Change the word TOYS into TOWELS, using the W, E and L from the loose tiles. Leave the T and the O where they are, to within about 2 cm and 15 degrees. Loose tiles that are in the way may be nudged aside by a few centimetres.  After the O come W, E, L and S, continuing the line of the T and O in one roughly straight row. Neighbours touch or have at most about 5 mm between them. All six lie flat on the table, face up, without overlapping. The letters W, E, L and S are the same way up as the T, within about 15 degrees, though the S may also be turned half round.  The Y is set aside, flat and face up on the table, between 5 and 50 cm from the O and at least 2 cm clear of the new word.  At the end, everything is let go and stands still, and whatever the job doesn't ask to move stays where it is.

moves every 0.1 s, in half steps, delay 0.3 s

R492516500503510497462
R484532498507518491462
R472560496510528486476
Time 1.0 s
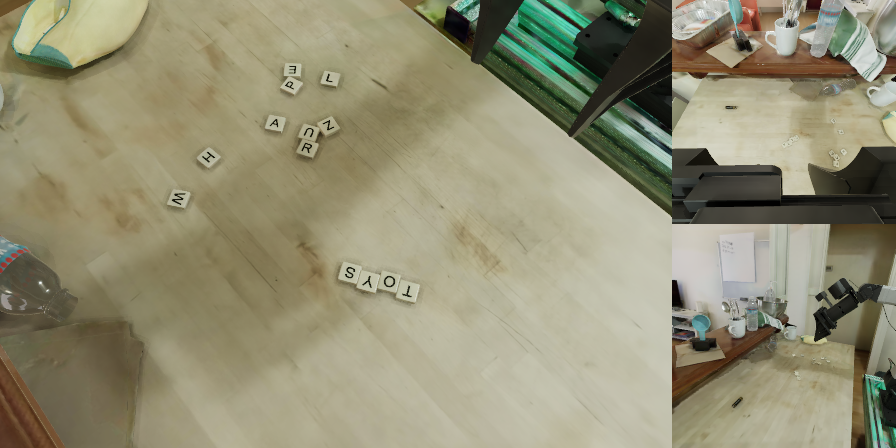C563 R528572310444569455433493574073

R462584494513534483500
R470580496511530484509
R471588500511530484500
R470600502511530482500
R470614502512530478500
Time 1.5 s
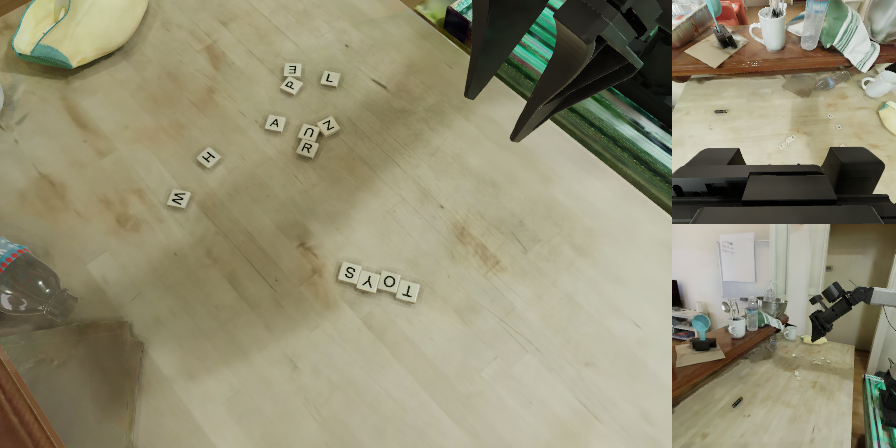C563 R523577309441572463441494581037

R469626506513532477500
R467622507512534478500
R468610510510534480500
R467610514510538478500
R466608511509540475500
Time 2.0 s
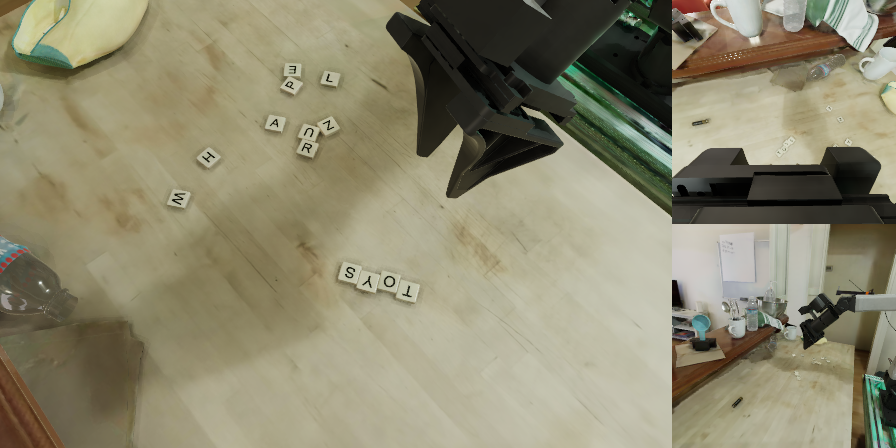C563 R516589305441576473454496589036

R476584512507532481500
R471566507503534482500
R466546501498536485500
R470538502499530487500
R478546506500534484500
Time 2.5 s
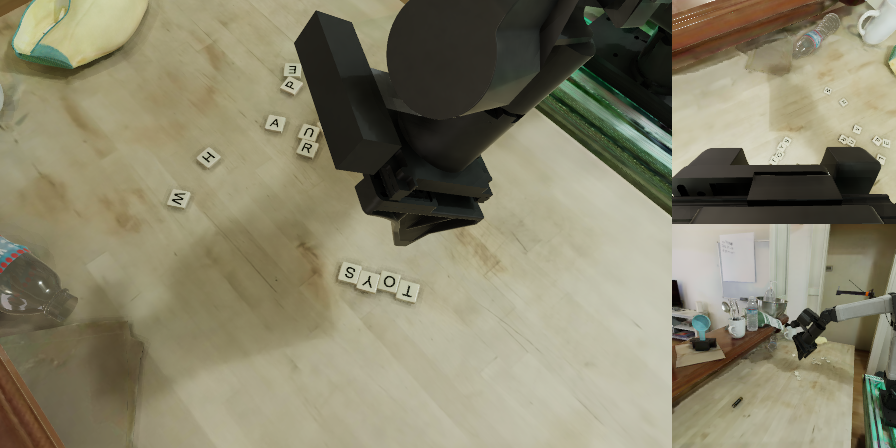C563 R510606305447584487471496596036

R482546505501534480500
R481540503500530484500
R482540505500532484500
R486536506500532484500
R484536506498530483500
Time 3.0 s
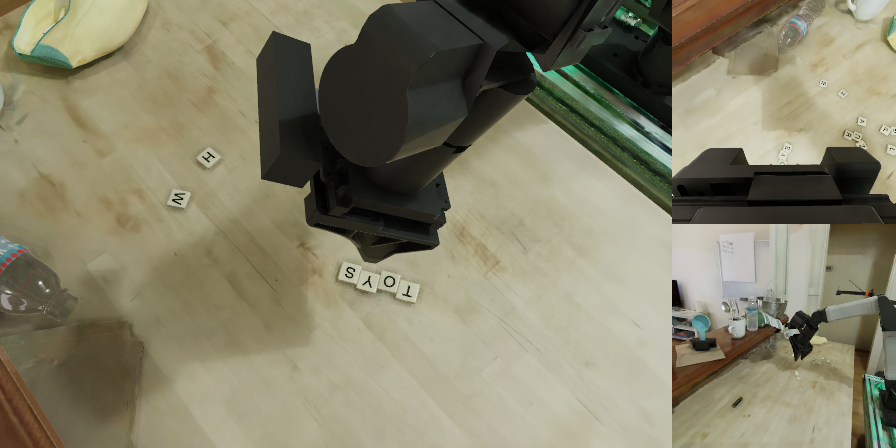C563 R505610303452587494488500599036

R486536506498532483500
R488536507498534479500
R491536504497530481500
R492534500495528482500
R496534501495528480500
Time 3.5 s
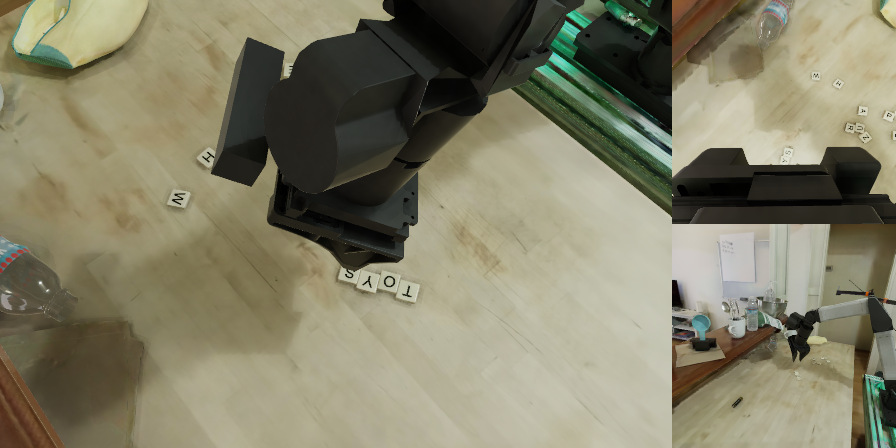C563 R502613303459591500505502600036

R500530500497520482500
R500528500497514487500
R505528504499508489500
R505526504500506492500
R505528505503504490500
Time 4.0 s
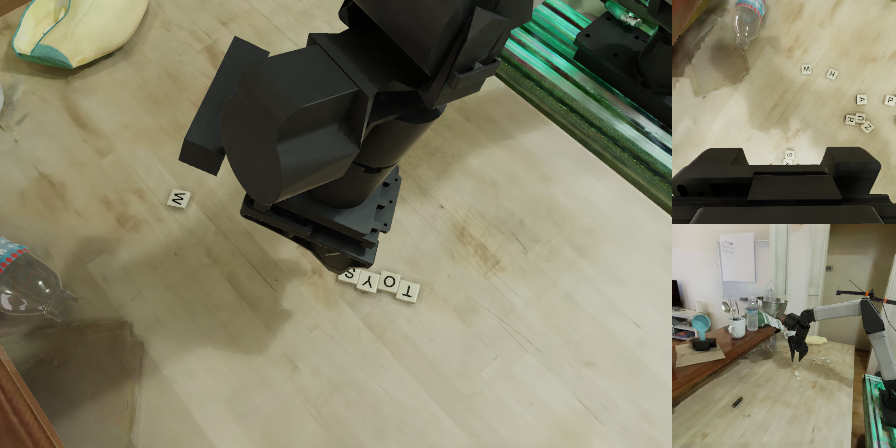C563 R500614303465594503520504598036

R504528507503504490500
R504524507502504492500
R505516505
R503506503
R506506502
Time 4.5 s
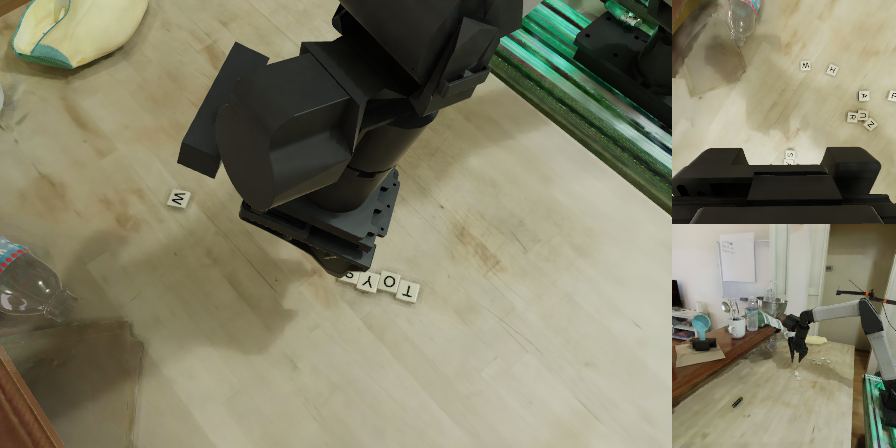C563 R500616303468595503522504597036

R506506502
R505506504
R505506504
R505506504
R505506504
R505506504
R504504501
hold
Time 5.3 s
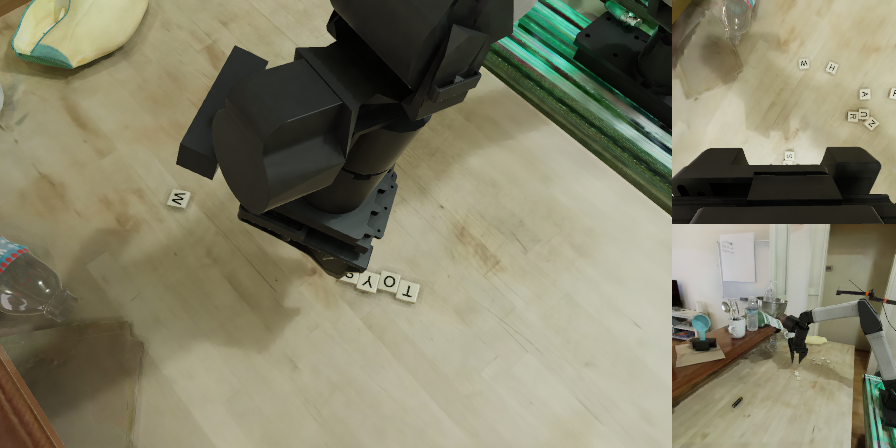C563 R500617303469595504523504597036

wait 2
R500514500503498497500
R502530501506500493500
R503542503507500489500
R503544503507500489500
R500532500507500491500
R500522500504500495500
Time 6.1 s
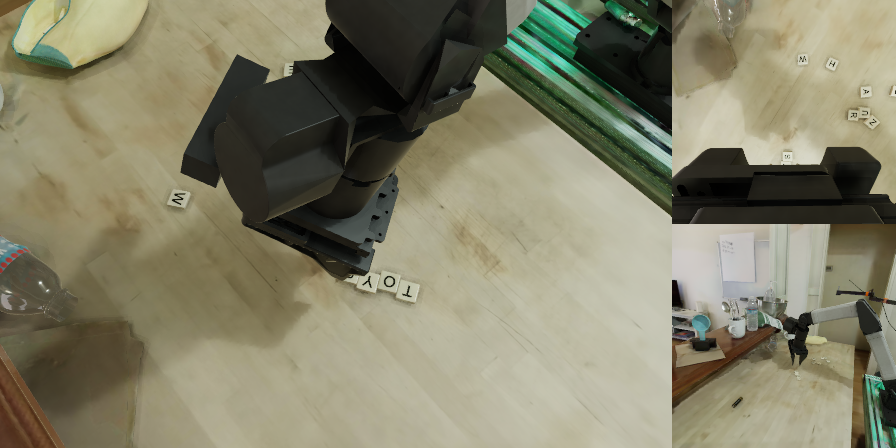C563 R501620303472596505523501597036

R496516499503500497500
R493510496
R491508495
R493510496501500498500
R493512496
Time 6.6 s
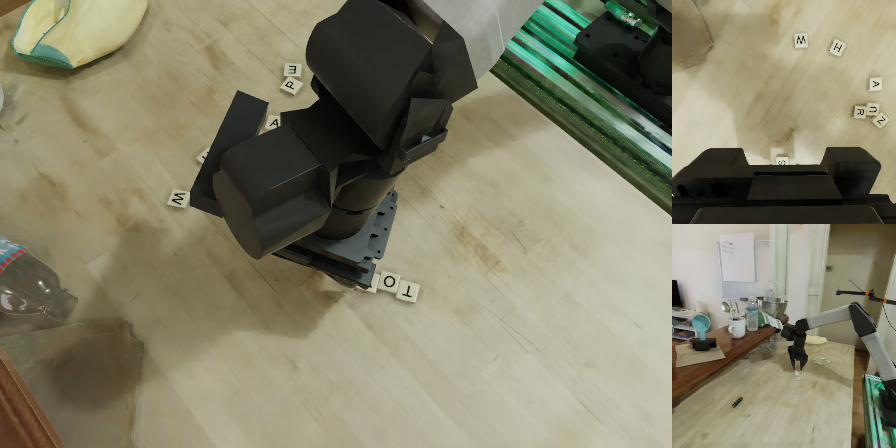C563 R503627305478597510523495597036

R493512496501500498500
R491504495
R491500495
R491500493
R491500493
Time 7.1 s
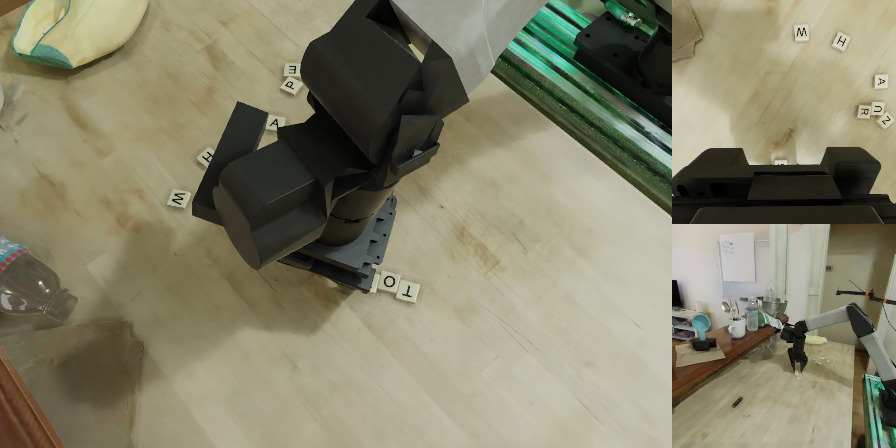C563 R503629305480597511523493597036

R491500495
R491500495
R491500493
R491500495
R491500495
R493500496
R493500496
R495500496
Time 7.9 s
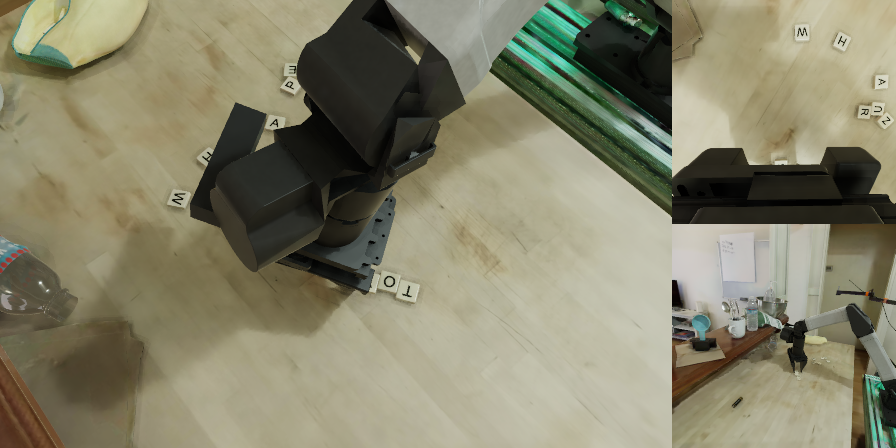C563 R503629305481597511523493597036

R496500499
hold
hold
R498500499499500502474
R498500499499500502474
R505500505504500499487
